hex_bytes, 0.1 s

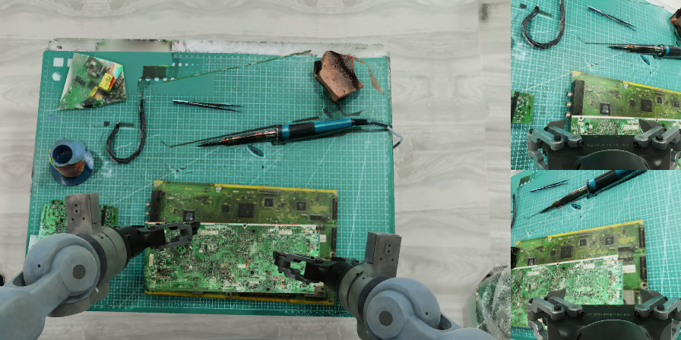R 76 1359 188, -39 84 37, 91 42 -2, 103. L -135 1362 237, 41 85 34, 90 -43 -1, 103. Camera 1403, 0 97 24, 100 0 0

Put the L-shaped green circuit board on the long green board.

8147D679C80080080000C81581679083F80783800D
